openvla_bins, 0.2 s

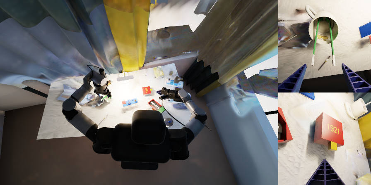R 178 -6 1312, -78 -9 62, -17 -92 -34, 0. L -314 35 1153, -4 47 88, 98 17 -4, 75. Camera 1297, 1 -30 -95

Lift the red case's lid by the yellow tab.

128 125 132 126 128 134 0 128 128 128 128 128 128 188
